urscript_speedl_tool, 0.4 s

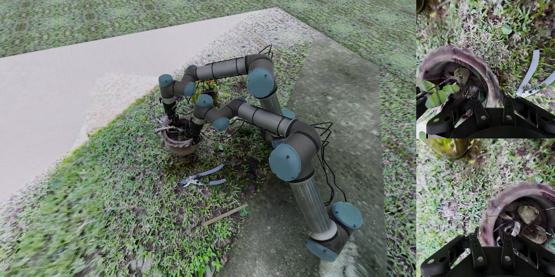R -220 969 928, 0 100 -1, 60 0 -80, 54. L -100 968 773, -29 96 -4, 57 14 -81, 54. Camera 1130, 0 78 63, 100 0 0

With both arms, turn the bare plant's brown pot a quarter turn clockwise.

speedl(in_tool([-0.001, 0.002, 0.006, 0.00, 0.00, 0.00]), a=5) # right
rq_move(97) # right
speedl(in_tool([0.001, 0.001, 0.006, 0.00, 0.00, 0.00]), a=5) # left
rq_move(99) # left
